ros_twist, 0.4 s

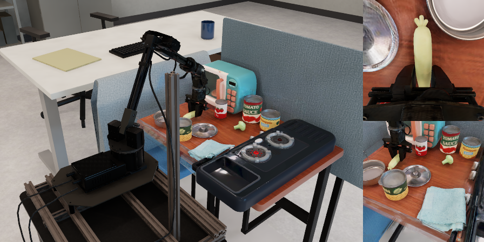R 354 128 27, -6 1 -100, -13 99 2, 20. Camera -392 -749 635, 54 69 -49, 79 -62 0

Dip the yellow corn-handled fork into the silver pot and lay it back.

twist: {linear: {x: 0.004, y: -0.001, z: -0.026}, angular: {x: 0.00, y: 0.00, z: 0.00}}
gripper: {position: 0.000}
